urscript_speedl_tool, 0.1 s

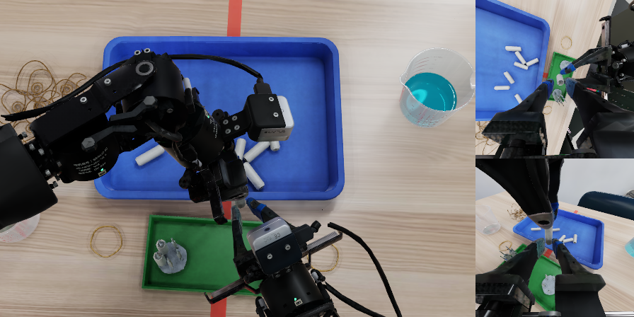R 7 774 201, -42 26 87, 90 -2 44, 12. L -1 745 221, 39 91 -17, 19 -25 -95, 21. Camera 900, 0 95 32, 100 0 0

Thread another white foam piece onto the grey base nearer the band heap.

speedl(in_tool([0.000, 0.000, 0.000, 0.00, 0.00, 0.00]), a=5) # right
rq_move(233) # right
speedl(in_tool([0.002, 0.008, 0.013, 0.00, 0.00, 0.00]), a=5) # left
rq_move(235) # left
